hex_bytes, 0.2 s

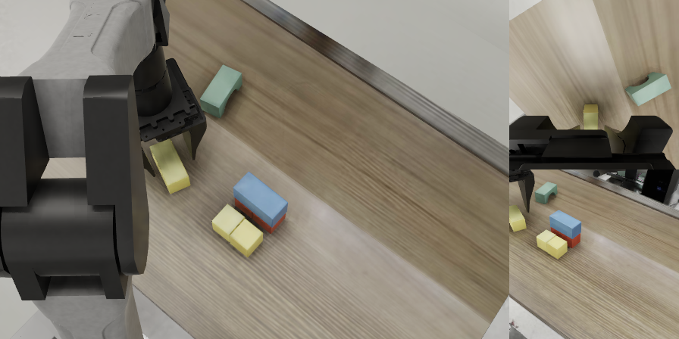R -101 710 350, 0 100 2, 90 -1 43, 50. Camera 750, 0 90 43, 100 0 0

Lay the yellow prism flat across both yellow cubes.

8008007F88047F8800555
